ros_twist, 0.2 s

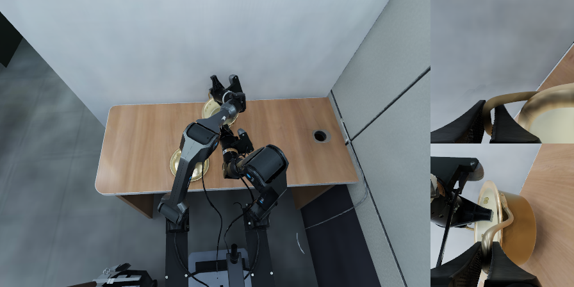R 329 -53 116, 96 1 -27, -24 -36 -90, 11. L 523 -2 122, 73 41 -54, -44 -32 -84, 12. Camera -171 11 931, 47 -1 -88, -4 -100 -1

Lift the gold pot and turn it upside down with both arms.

right_twist: {linear: {x: 0.003, y: -0.066, z: 0.090}, angular: {x: -0.99, y: -0.17, z: 0.03}}
right_gripper: {position: 0.000}
left_twist: {linear: {x: 0.001, y: -0.062, z: 0.073}, angular: {x: -0.99, y: -0.19, z: 0.00}}
left_gripper: {position: 0.000}
